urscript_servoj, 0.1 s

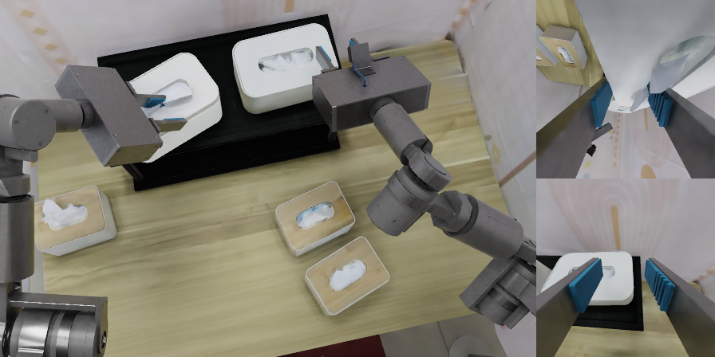R joints 142 -96 42 83 -7 -80 -129, 597 -178 329, 86 5 -50, 3 -100 -6, 48. L joints -145 -103 103 -60 -34 88 -135, 578 107 293, 21 -60 -77, 94 33 0, 39. Camera 210 37 1063, 27 -7 -96, -25 -97 0
servoj([2.4859, -1.6760, 0.7366, 1.4472, -0.1297, -1.4011, -2.2594]) # right
rq_move(90) # right
servoj([-2.5335, -1.8003, 1.7929, -1.0428, -0.5850, 1.5441, -2.3588]) # left
rq_move(122) # left

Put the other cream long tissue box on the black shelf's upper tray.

servoj([2.4891, -1.6765, 0.7408, 1.4524, -0.1264, -1.4005, -2.2598]) # right
rq_move(93) # right
servoj([-2.5984, -1.8039, 1.7954, -0.8467, -0.5929, 1.4065, -2.3141]) # left
rq_move(255) # left
